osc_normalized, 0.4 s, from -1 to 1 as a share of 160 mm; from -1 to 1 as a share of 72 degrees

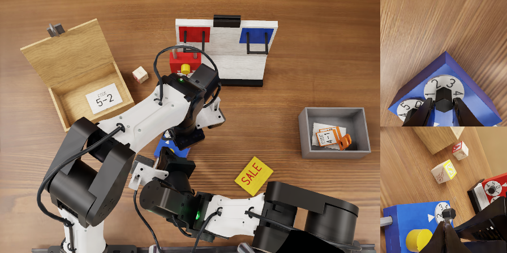R 243 85 78, 86 25 -44, 51 -40 76, 0. L 287 44 52, 0 1 -100, -90 -43 -1, 13. Camera 12 24 910, 33 0 -94, -2 -100 -1

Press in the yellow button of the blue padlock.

[-0.008, -0.012, -0.008, -0.005, 0.001, 0.007, 1.00, 0.002, 0.000, -0.001, 0.000, 0.001, 0.013, 0.86]
